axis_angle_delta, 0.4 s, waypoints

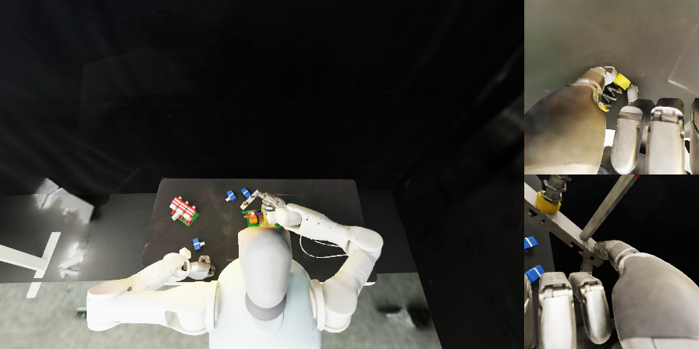R 516 21 241, 44 90 3, -37 15 92, 8, tips -32 -89 196, -31 -105 199, -18 -76 102, 2 -77 94, 20 -85 82. L 233 271 15, 60 -19 -77, -29 -96 1, 26, tips -46 82 195, -45 117 196, -20 77 100, 0 79 94, 18 86 83. Camera -91 25 1366, 54 -2 -84, -2 -100 1

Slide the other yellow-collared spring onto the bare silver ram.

right position: 0.0 0.0 0.0; rotation: 0.67 0.74 0.03 0.1; gripper: 0.0; thumb: 0.0 0.1 0.0; index: 0.0 0.1 0.0; ring: 0.0 0.0 0.0
left position: 0.0 0.0 -0.3; rotation: 0.19 -0.97 -0.18 0.1; gripper: 2.5; middle: 0.0 0.0 0.0; ring: 0.0 0.0 0.0
